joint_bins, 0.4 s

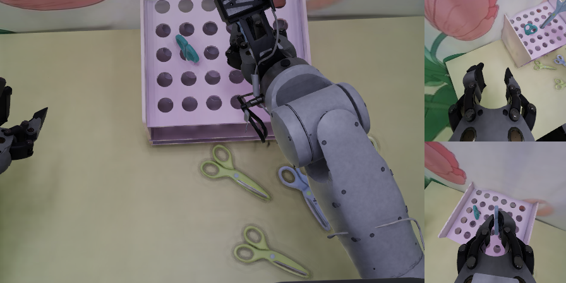R joints -57 -89 61 -90 -80 6 53, 579 5 223, 77 36 -52, 42 -91 0, 8. L joints 93 -59 -104 -119 48 -17 -56, 447 310 236, 75 -31 -58, -37 -93 1, 42. Camera 186 46 1037, 26 0 -97, 0 -100 0

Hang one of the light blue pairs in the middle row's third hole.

129 126 127 137 127 129 124 0 128 128 128 128 128 128 128 90
